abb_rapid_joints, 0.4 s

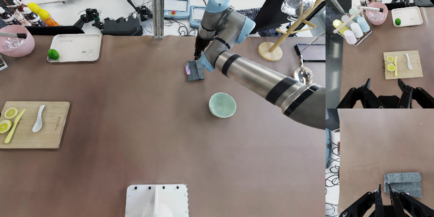R joints 54 -26 30 -58 120 137, 784 -224 57, 9 1 -100, -100 -2 -9, 24. L joints -96 -72 -111 -94 -136 4, 383 831 287, 14 1 -99, -7 -100 -2, 87. Camera 227 -18 689, 35 -1 -94, -1 -100 1
T_ROB_R: MoveAbsJ [53.8,-26.4,29.8,-58.4,120.4,137.0], vmax, fine, tool0;
T_ROB_R: g_MoveTo 23.9;
T_ROB_L: MoveAbsJ [-96.4,-71.9,-111.2,-93.6,-135.9,4.0], vmax, fine, tool0;
T_ROB_L: g_MoveTo 87.2;

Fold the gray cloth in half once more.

T_ROB_R: MoveAbsJ [54.1,-29.0,36.9,-64.7,121.1,122.3], vmax, fine, tool0;
T_ROB_R: g_MoveTo 30.1;
T_ROB_L: g_MoveTo 87.1;
